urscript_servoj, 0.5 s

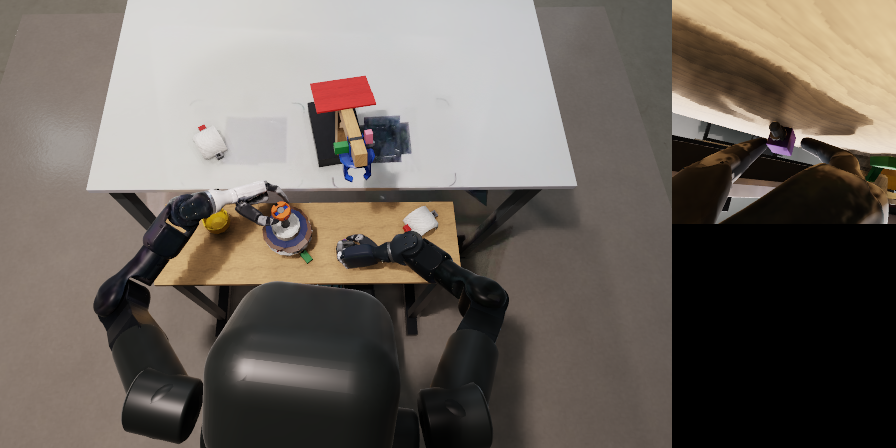R joints -43 -28 72 30 -132 3 -49, 425 -45 -77, 70 50 -52, -67 72 -20, 26, tips -1 89 168, 6 138 173, -6 102 117, -26 105 118, -44 107 116. L joints -37 41 -31 3 -11 12 -37, 435 108 102, -28 -81 -52, 94 -33 0, 46, tips -6 74 182, -5 140 187, 9 98 122, 27 101 123, 45 104 119. Camera 12 -37 1085, 37 1 -93, 4 -100 0
servoj([-0.7473, -0.4814, 1.2533, 0.5239, -2.3093, 0.0451, -0.8508]) # right
rq_move(183) # right
set_thumb([-0.001, 0.089, 0.168]) # right
set_index([0.006, 0.138, 0.173]) # right
set_middle([-0.006, 0.102, 0.117]) # right
set_ring([-0.026, 0.105, 0.118]) # right
set_little([-0.044, 0.107, 0.116]) # right
servoj([-0.6462, 0.7175, -0.5451, 0.0594, -0.1900, 0.2016, -0.6516]) # left
rq_move(127) # left
set_thumb([-0.006, 0.074, 0.182]) # left
set_index([-0.005, 0.140, 0.187]) # left
set_middle([0.009, 0.098, 0.122]) # left
set_ring([0.027, 0.101, 0.123]) # left
set_little([0.045, 0.104, 0.119]) # left

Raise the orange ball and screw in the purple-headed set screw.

servoj([-0.7499, -0.4849, 1.2550, 0.5144, -2.3124, 0.0343, -0.8452]) # right
rq_move(255) # right
set_thumb([-0.001, 0.093, 0.167]) # right
set_index([0.006, 0.134, 0.172]) # right
rq_move(171) # left
set_thumb([-0.006, 0.073, 0.182]) # left
